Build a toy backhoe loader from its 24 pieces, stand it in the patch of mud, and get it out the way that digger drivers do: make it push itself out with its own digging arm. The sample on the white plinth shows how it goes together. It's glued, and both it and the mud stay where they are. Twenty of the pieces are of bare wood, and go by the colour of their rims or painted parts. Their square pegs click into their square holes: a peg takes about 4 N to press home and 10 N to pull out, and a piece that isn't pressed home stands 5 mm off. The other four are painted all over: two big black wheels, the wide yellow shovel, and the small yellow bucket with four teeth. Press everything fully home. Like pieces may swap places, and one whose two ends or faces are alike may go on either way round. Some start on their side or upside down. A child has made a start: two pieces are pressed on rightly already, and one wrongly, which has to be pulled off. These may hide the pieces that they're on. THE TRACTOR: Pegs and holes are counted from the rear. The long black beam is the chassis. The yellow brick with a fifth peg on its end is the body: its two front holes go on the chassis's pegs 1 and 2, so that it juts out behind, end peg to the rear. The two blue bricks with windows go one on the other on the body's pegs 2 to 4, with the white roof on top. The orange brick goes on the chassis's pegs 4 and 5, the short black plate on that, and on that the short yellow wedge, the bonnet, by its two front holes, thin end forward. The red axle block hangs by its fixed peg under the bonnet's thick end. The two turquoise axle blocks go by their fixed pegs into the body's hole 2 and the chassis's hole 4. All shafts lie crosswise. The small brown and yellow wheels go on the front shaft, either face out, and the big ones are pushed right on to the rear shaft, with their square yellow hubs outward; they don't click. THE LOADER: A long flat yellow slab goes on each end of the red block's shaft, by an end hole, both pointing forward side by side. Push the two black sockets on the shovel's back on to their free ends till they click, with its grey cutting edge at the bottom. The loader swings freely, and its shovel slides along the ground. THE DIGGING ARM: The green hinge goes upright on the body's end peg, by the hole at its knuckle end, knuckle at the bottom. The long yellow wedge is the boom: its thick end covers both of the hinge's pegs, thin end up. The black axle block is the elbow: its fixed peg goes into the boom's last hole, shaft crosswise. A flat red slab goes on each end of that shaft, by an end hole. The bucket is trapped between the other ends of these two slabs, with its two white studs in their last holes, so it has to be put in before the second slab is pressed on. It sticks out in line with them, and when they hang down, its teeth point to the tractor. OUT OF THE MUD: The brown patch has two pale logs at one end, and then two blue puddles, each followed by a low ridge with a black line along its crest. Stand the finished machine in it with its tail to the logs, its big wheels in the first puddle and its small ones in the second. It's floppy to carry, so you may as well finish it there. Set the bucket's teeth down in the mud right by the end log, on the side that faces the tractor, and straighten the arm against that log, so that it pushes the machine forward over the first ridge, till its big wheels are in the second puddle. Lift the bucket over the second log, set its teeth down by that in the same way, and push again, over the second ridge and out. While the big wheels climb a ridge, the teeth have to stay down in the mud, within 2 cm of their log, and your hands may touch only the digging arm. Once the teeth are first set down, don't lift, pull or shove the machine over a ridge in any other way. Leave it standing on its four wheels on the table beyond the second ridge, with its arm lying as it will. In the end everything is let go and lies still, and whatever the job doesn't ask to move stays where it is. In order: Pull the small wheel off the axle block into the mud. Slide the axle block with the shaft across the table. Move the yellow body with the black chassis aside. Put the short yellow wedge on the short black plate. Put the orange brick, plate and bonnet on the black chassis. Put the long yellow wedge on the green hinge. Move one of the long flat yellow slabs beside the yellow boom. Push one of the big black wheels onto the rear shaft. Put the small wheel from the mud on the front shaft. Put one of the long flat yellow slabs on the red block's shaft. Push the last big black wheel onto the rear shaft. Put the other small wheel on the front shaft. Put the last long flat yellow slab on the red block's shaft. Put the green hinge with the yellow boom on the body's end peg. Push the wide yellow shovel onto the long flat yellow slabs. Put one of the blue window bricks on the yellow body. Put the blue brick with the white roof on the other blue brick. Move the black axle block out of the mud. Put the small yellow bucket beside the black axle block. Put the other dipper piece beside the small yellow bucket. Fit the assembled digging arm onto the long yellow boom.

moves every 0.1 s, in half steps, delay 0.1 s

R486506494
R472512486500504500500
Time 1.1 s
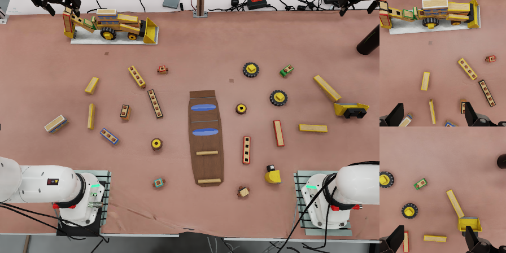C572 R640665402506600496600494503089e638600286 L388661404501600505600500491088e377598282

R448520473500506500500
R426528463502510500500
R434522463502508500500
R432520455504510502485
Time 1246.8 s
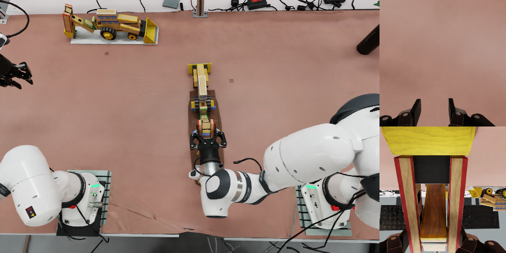C572 R511723323494527596400498494068e590613273 L332701358501600500591500541044e306638242

R500524492506500498490
R500524494506500498490
R500524494506500498490
R500524496506500498490
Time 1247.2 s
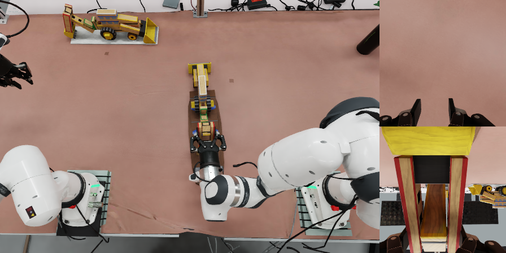C572 R511725321494523597400498494068e587615273 L332701358501600500591500541044e306638242

R500526496
R500524498504500498490
R502522500
R502518502
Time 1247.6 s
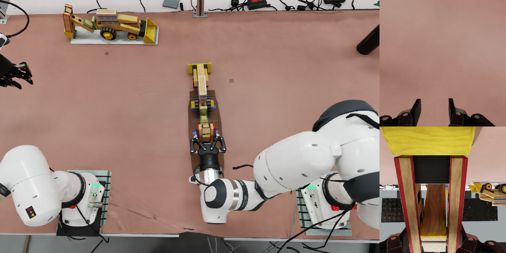C572 R511726319494520598400498494068e585617273 L332701358501600500591499541044e306638242

R502518504
R502518504
R502518504
R502518504
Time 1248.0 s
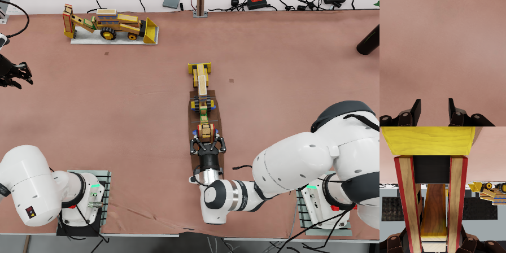C572 R511726319494519598400498494068e584618272 L332701358501600500591500541044e306638242

R502516504
R502516502
R502514500
R502512498
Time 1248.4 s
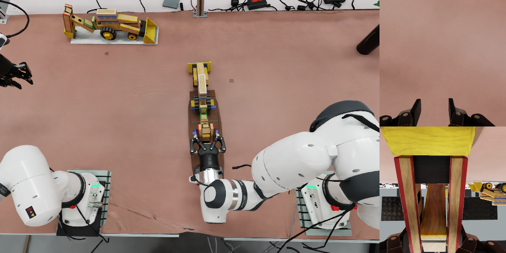C572 R511727320494518598400499494068e583618273 L332701358501600500591500541044e306638242

R502512498
R502512498
R502514500
R502514502494500500490
R502516504492500500490
R502518508488500500490
R502520512482500498490
R500524516478500498490
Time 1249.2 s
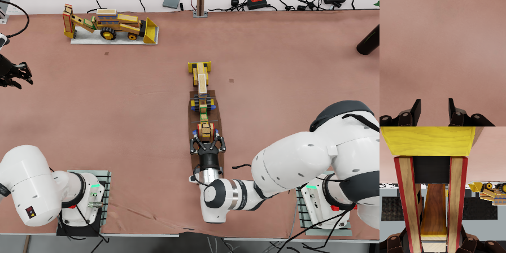C572 R511727320494519598400499495068e584618273 L332701358501600500591499541044e306638242

R500526518474498498490
R500528518472498498490
R502528514470498498490
R502528510470498498490
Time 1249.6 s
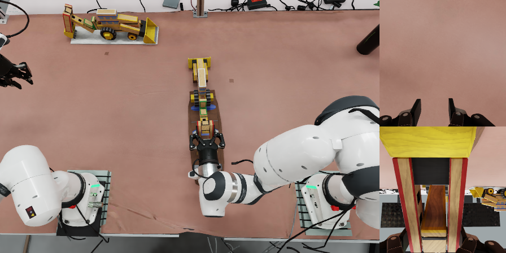C572 R511729324495526597400498495068e586617275 L332701358501600500591499541044e306638242

R504526506470498498490
R506526502470498498490
R506524498470498498490
R508522494472498498490
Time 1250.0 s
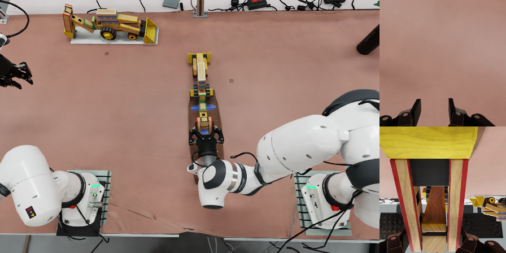C572 R510731329495535594400498496068e589615278 L332701358501600500591499541044e306638242

R508522490472498498490
R508520486472498498490
R508520486472498496490
R508520484470498496490
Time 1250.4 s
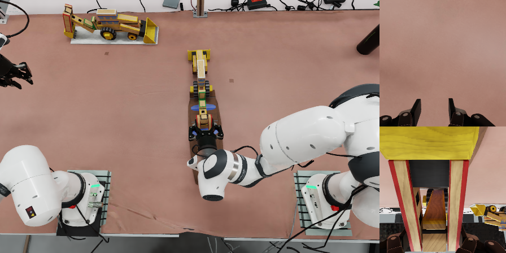C572 R510734333495543590400498496068e591614281 L332701358501600500591499541044e306638242

R508520484470498496490
R508520484470498496490
R506516486472498496490
R506514486474498496490
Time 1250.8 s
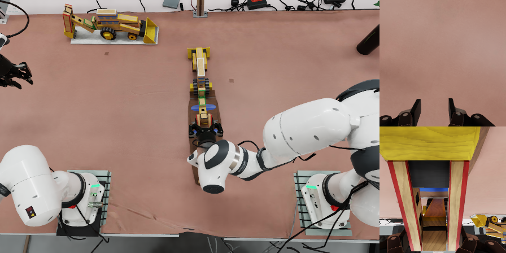C572 R510738335495553585400498496068e593613283 L332701358501600500591499541044e306638242

R506512486474498496490
R506512486474498496490
R506512486474498496490
R506512486474498496490
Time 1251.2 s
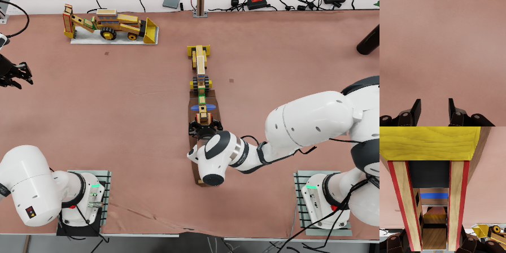C572 R510741337495560580400497496068e595613285 L332701358501600500591499541044e306638242

R506512486474498496490
R506512486474498496490
R504514486474498496490
R504514486474498496490
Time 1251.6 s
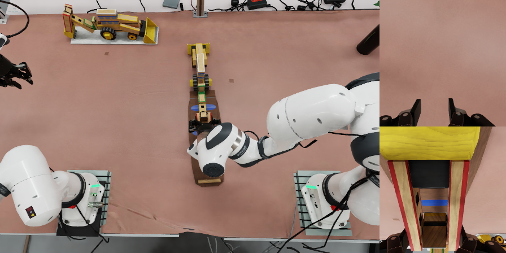C572 R510744339495568573400497496068e596613287 L332701358501600500591499541044e306638242

R504510484480498496490
R504510484480498496490
R504512486480498494490
R504510484482498494490
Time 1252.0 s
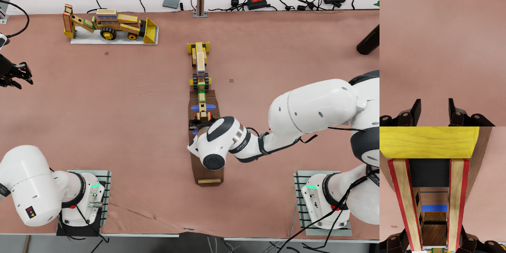C572 R510746339495573568400497496068e597614289 L332701358501600500591499541044e306638242

R504510486482498496490
R504510486482498496490
R504508484484498496490
R502508484484498496490
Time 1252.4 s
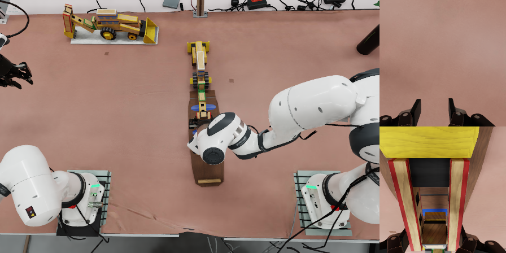C572 R510747340495576564400497496068e597614291 L332701358501600500591499541044e306638242

R502504482488498496490
R502502482490498496490
R502498480490498496490
R502498480492498496490
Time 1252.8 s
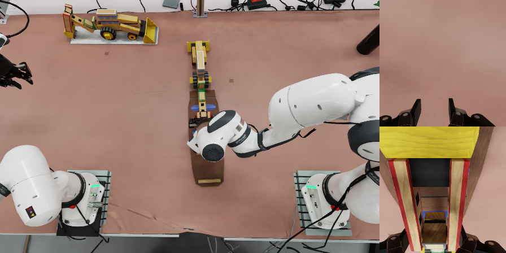C572 R510748341495578563400497496068e598615292 L332701358501600500591499541044e306638242

R502498480492498496490
R502498480492498496490
R502498480492498496490
R502498480492498498490
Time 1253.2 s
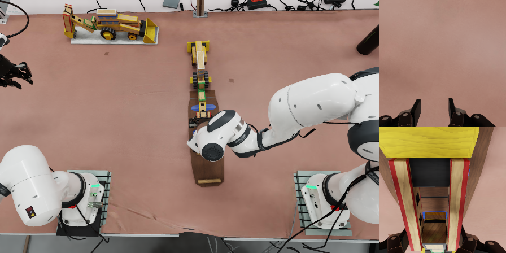C572 R510748341496578562400498496068e598615292 L332701358501600500591499541044e306638242

R502496482
R502496484
R502496484
R502494484
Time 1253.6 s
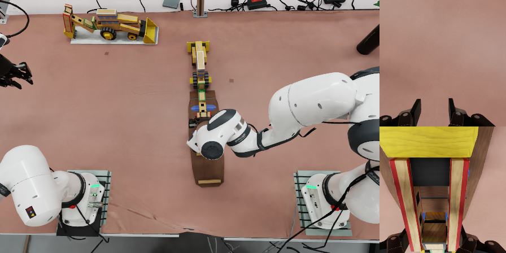C572 R510749340496580560400498496068e598615292 L332701358501600500591499541044e306638242

R502494484
R502492482498498500514
R502490482498498500512
R502490482498498500512
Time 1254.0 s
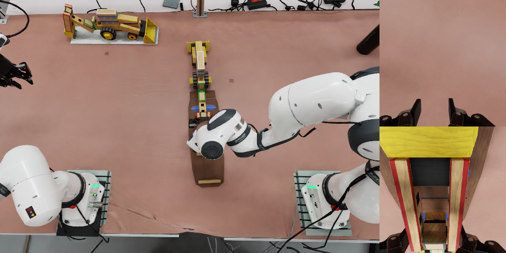C572 R510749340496580560400498496068e598615292 L332701358501600500591499541044e306638242

R502490484500500500507
R506478492
R508470496
R510452486
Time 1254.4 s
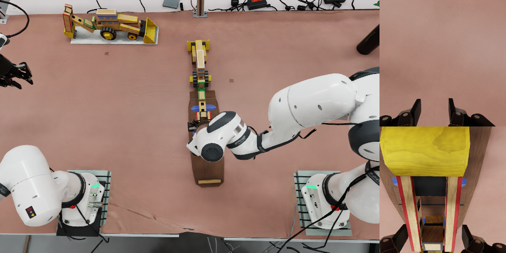C572 R510750337495581558400498495080e598615292 L332701358501600500591499541044e306638242

R512436478
R514414466506500498500
R518398460508500498500
R522400462508500498500
